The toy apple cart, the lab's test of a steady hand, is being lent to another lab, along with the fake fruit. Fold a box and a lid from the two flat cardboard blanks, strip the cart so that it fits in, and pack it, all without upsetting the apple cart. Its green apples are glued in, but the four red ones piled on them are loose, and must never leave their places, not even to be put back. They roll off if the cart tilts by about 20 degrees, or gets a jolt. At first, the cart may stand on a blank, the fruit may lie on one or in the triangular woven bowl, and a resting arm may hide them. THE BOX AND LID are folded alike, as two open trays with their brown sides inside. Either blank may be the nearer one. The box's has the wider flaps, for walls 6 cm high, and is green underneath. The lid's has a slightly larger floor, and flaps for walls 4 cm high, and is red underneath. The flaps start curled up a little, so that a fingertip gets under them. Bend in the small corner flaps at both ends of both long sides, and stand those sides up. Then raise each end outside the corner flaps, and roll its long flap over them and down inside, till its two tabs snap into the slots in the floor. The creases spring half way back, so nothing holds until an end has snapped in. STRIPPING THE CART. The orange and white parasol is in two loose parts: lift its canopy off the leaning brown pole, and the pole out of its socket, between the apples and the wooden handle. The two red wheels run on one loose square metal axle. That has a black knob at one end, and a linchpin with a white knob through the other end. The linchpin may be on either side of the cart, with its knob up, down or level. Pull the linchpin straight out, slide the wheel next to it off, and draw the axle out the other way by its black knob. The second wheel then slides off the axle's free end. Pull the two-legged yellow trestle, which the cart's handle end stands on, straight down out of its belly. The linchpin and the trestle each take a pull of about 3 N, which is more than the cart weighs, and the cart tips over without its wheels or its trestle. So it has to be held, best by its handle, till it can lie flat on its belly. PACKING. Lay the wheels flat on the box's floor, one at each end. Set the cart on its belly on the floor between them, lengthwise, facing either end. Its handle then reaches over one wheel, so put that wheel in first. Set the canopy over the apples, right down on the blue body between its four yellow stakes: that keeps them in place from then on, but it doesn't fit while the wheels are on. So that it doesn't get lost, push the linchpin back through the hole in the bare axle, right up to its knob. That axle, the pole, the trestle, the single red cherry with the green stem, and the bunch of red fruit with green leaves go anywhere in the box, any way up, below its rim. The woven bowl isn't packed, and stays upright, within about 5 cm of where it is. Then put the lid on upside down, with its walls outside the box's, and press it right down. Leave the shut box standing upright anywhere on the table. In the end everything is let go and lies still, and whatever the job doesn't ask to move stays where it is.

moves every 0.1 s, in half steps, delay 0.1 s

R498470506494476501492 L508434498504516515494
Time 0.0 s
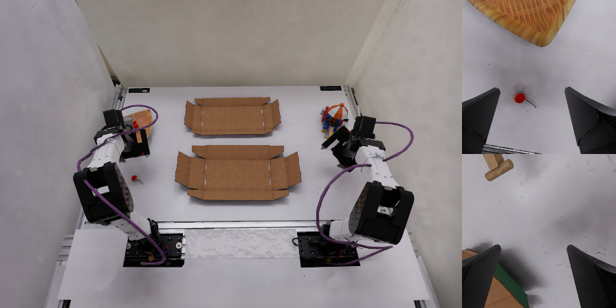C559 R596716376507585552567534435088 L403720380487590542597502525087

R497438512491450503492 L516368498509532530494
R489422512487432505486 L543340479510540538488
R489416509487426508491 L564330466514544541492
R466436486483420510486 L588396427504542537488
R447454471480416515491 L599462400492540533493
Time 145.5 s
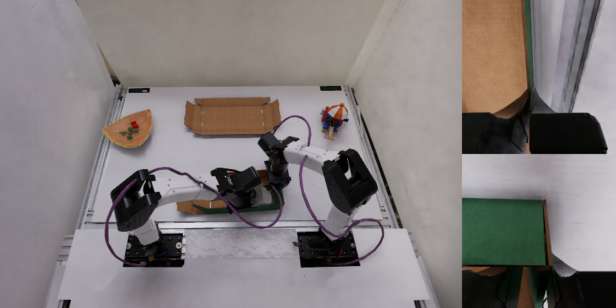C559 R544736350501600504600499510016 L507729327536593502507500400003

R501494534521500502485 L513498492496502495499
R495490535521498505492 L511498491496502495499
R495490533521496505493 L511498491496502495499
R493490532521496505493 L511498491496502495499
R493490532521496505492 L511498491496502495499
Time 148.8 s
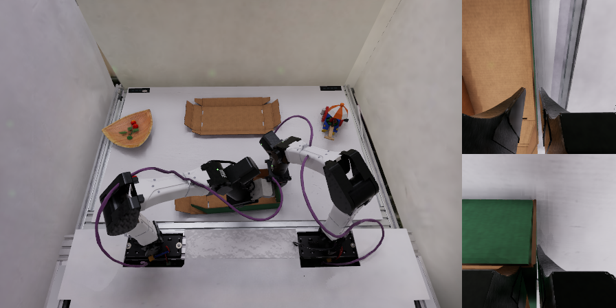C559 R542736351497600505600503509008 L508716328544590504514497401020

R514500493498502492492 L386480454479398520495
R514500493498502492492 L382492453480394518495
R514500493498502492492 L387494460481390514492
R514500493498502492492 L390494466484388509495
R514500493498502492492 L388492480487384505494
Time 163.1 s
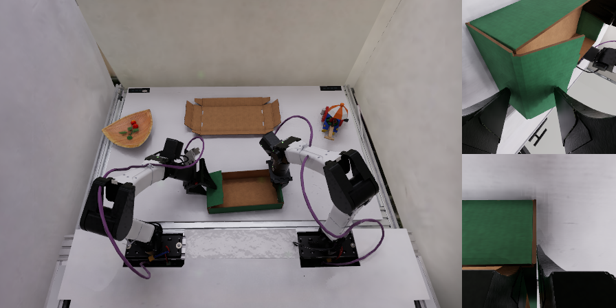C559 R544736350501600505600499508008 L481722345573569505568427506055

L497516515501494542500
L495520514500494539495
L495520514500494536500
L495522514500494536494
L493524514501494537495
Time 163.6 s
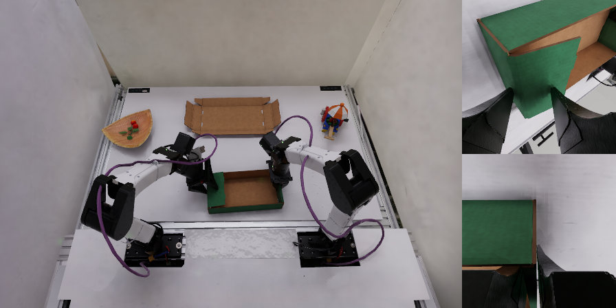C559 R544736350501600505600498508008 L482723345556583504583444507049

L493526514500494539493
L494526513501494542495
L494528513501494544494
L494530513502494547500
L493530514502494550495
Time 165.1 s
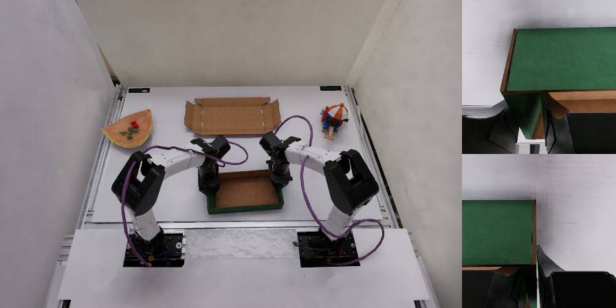C559 R544736350501600505600499508008 L479734345501600498600499508024

L488522511508500503476
L485514514509500501476
L489510517510500500485
L493506517512500496493
L493506517512500496493
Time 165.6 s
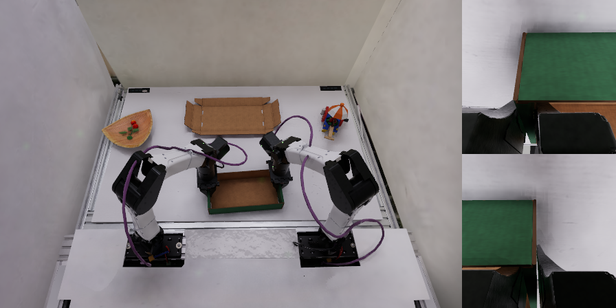C559 R545736350501600505600498508008 L478735345499600498600501508008

L493506517512500496493
L495506518511500498493
L496506517511500498493
L498508513507500500493
L502508508504498501493
L502508508
L500508510
L500508510
L500508510
L500508510
L500508510
L500508510
L502508508
L503508509
L502508508
L502508508
L503508509
L503508507
L507490512505500496529
L510472514509500494529
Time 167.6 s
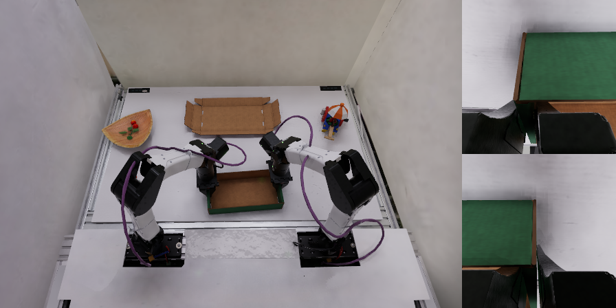C559 R544736350501600505600499508008 L478735345500600499600500508010

L508444513509500494525
L503416507507500497500
R503500502 L497398501507504497500
R503500502 L490394490503508499500
R503500502 L484398492511532498500
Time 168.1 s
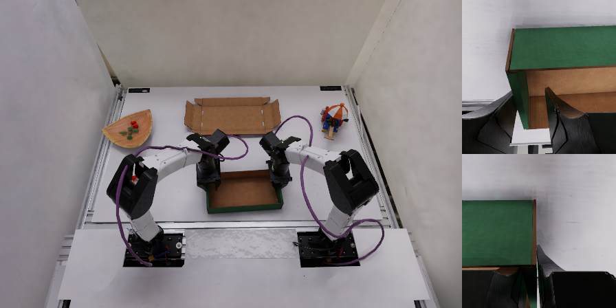C559 R544736350500600504600500508008 L480723348504600505600495508036

R503500502 L484398499521554495500
R499472504504498501493 L484404520532570493500
R492442504509498504492 L485408540539578493500
R497426472505504503492 L487422559543580498500
R503412442502510501492 L486434570545580502500
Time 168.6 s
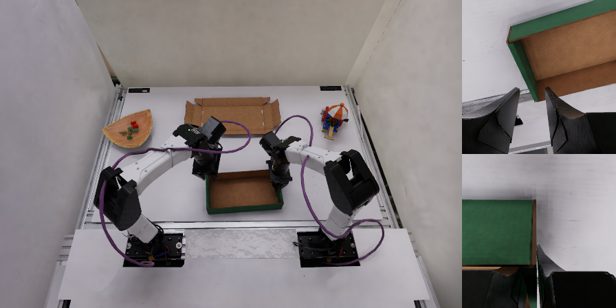C559 R543733350499600505600501508008 L480706352516597519596489474036

R507430408500522500492 L484446584550578505500
R513456385495532497492 L486448592554576505500
R516486370492536494492 L486460595556576509500
R522504365490538490492 L488468596559576513500
R517506371491534492492 L492470601562574516500
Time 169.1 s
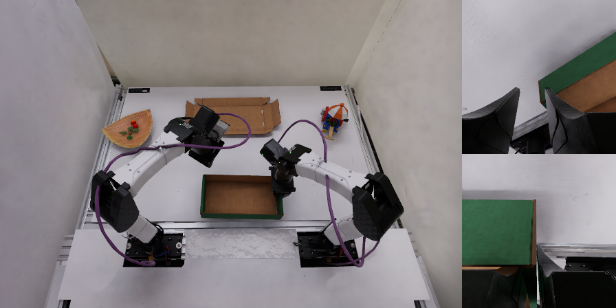C559 R542724331497600506600504496008 L478701366524591534577503436036

R516506378496532492492 L495474603564572519500
R515504382497512493492 L498484603566570521500
R517504383498496492492 L503488606569568523500
R518508384498484492492 L508510602571568524500
R520510385500482490492 L515524602571568527500
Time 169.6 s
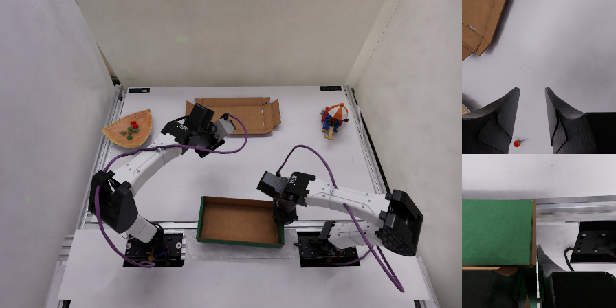C559 R540723307496600504600504498008 L478703381532581549544533417036

R518526406500492493492 L527538596575568529500
R511538427502502494492 L538540594578568531500
R510548463502512494492 L546540592567552526500
R503550488503514495492 L549540589555538523500
R498540503505512496492 L552510584542522509500
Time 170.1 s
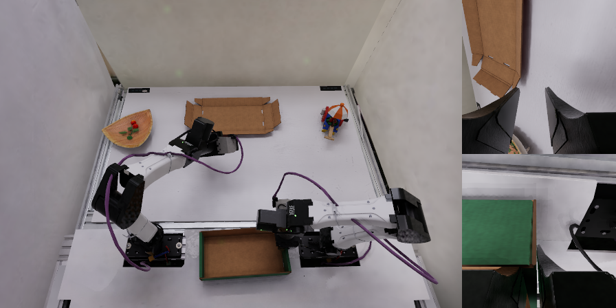C559 R542728291499600502600501505008 L481717393538570560507563423036

R498530506506508499492 L548488576536510500500
R500518507506504499492 L534474552527506496500
R504514508506502499492 L525466541522502496500
R507510507507502497528 L516464530518502498500
R509510508505500496528 L511472522516502498500
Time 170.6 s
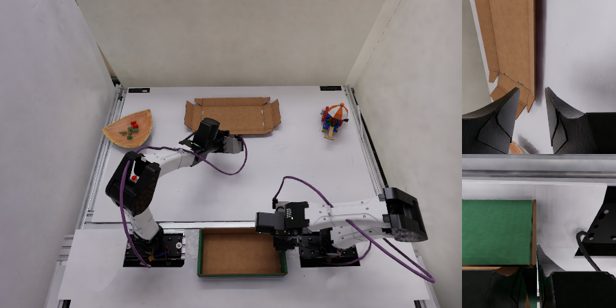C559 R541731292498600502600502502009 L486718400541564565503570429036

R510510507505500496525 L508480517512502501500
R512510508506500495500 L507482514510500500500
R514510507506500495500 L507484514510500500500
R514510507504500493500 L507484514509500501500
R514510507504500493500 L507484514509500501500
R512464508505500496500 L503494507504502501500
R509418508506500499500 L498506499501504503500
R509384508 L497506498
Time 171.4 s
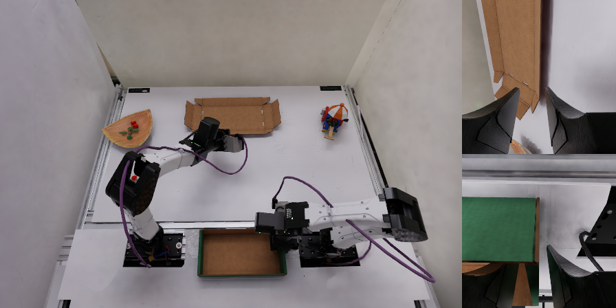C559 R540729291497600502600503501034 L486717401541563566503571430036

R514368507 L497506498
R533382505505500489500 L499506497
R545394504504500481500 L499506497
R543432505505500479500 L499506497
R538464504504500481500 L499506497
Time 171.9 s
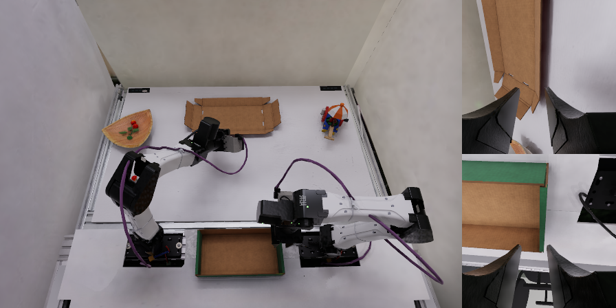C559 R537704292491600503600509501034 L486717401541563566503571430036

R562486540490496483500 L499506497
R582484575477492491500 L499506497
R593478609469500503500 L501506496
R601478612467500514500 L501506496
R591488605475488526500
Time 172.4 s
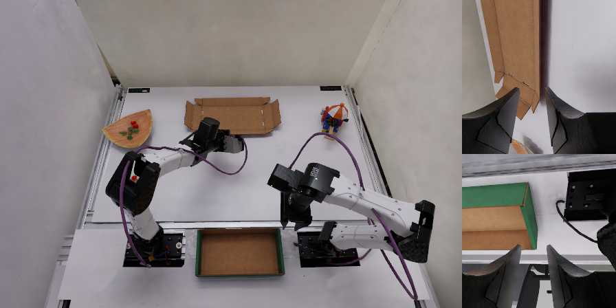C559 R549702309492599494598507484034 L486718401541563566501572430036

R574494608483480539500
R556502618498466549500
R544508627509458557500
R533516636526444561500
R529522646539438563500 L502496501
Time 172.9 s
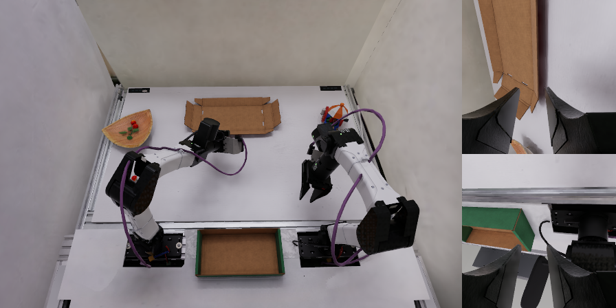C559 R562704332468594484594529484034 L486718401541564565501571430036

R524526649554430563500 L501496503
R526526651564428563500 L501496503
R525524648567442555500 L501496503
R525520645568456549500 L503496502
R518514623553472536500 L502496501
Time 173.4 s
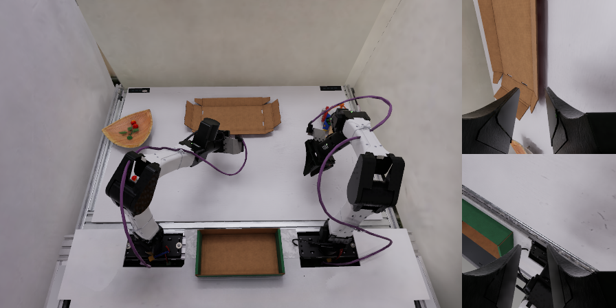C559 R569712359443582495579556524034 L486718401541564565501571430036

R516508605536482525500 L502496501
R506502569523488516500 L501496503
R500496539514492512500 L501496503
R498492513508496510500 L501496503
R500488507506498509500 L502496501
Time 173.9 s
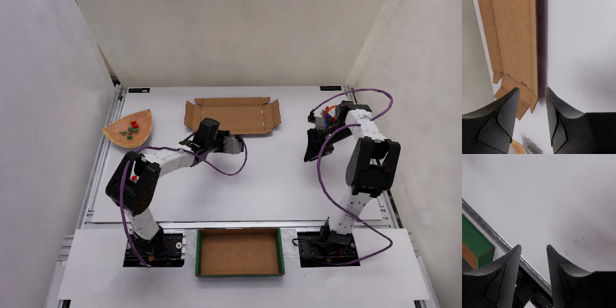C559 R571714371437578501572558537034 L486718401541564565501571430036

R498492499501498506500 L502496501
R498496492498500503500 L502496501
R498496492 L501496503
R498496492 L501496503
R498496492 L501496503
R498496492 L501496503
R498496492 L501496503
R498496492 L502496501
R498496492
R498496492
R499496494
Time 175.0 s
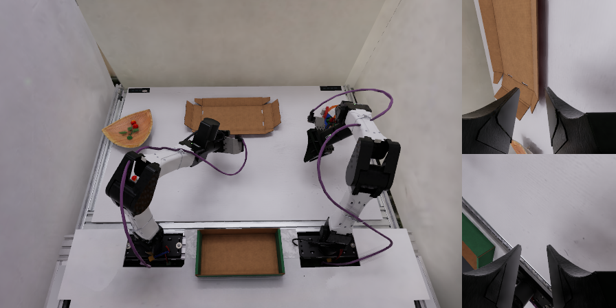C559 R571714371437577500572559537034 L486718401541564565501571430036

R501498496
hold
hold
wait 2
L518500527505500496500
L536502551510500492500
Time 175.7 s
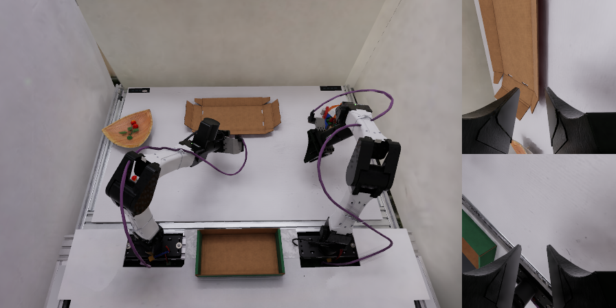C559 R571714370436577500571560537034 L486718401541563566501572430036

L538502555510500492500
L542520563509500494500
L542530560506500495500
L534522550505500496500
L532526546
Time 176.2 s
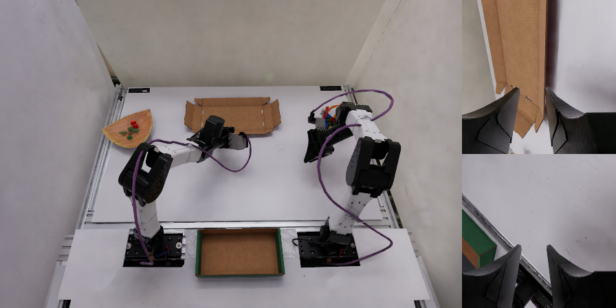C559 R571714370436577500571560537034 L492724411542561567502574432036

L527520542
L530514545505500496500
L526516540
L516512526
L512502518
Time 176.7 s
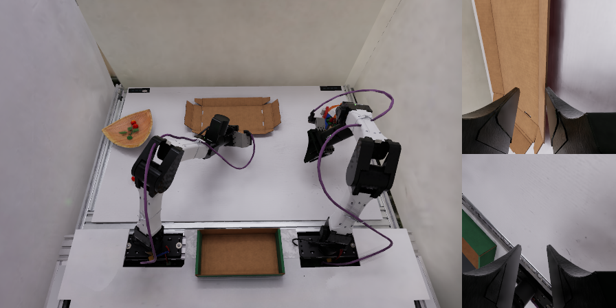C559 R571714370436577500571560537035 L495729415542560568502574433036

L505500521501500498500
L504504527497502501500
L504506534
L502508533
L493514524
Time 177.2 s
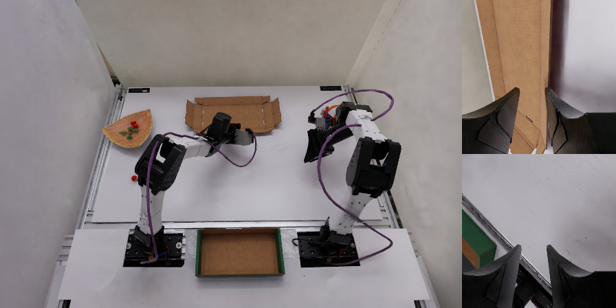C559 R571714370436577500571560537035 L498728419544559568502575433036

L489516517495500504500
L489516509495500504500
L493512507
L493510507
L489516505495498504500
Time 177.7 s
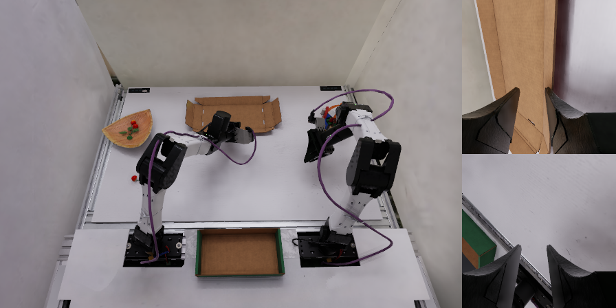C559 R571714370436577500571560537035 L497729420544560567502574433036

L489520502494498505500
L487524498494498505500
L483530496491496506500
L483534493491496506500
L483532493491496506500
L483532493491496506500
L483532493491496506500
L483532493491496506500
L483532493491496506500
L485532494491496506500
L485528494494496505500
L486522495495496504500
L488514497496496502500
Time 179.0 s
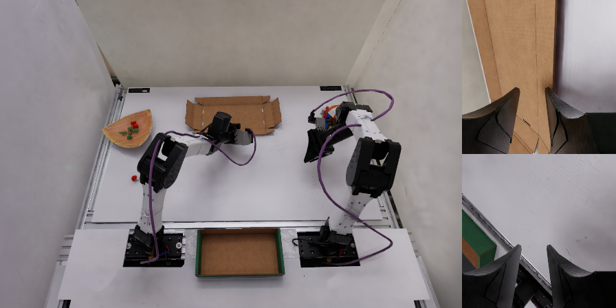C559 R571714370436577500571560537035 L497732419543562565501572431036

L488510499
L490508500
L490508500
L490508500
L488508499
L490508500
L490508500
L490508500
L491508499
L491508499
L493508500
L494506498
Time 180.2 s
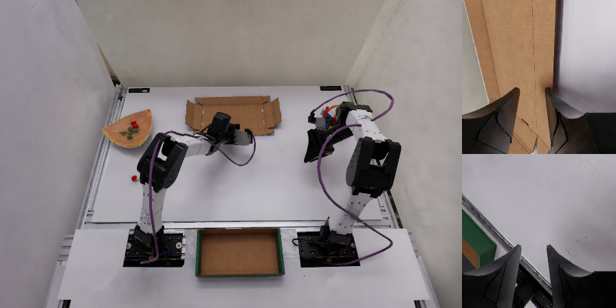C559 R571714370436577500571560537035 L496732419543562565501572431036

L494506498
L494508498
L494506498
L496506499
L494506498
L494506498
L494506498
L494506498
L494506498
L496506499
L497506498
L498504499
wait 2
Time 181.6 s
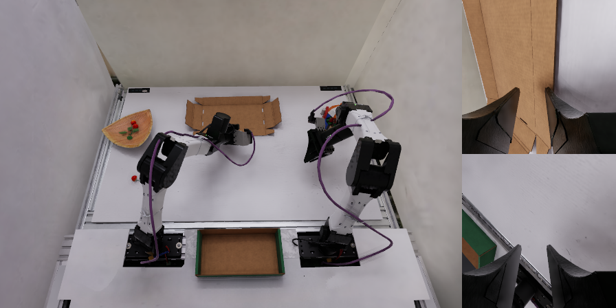C559 R571714370436577500571560537035 L496732419543563565501572430036

hold
L486456485506500499500
L471410471511498495500
L446398466513498495500
L432384476518498491500
L440390496522500489500
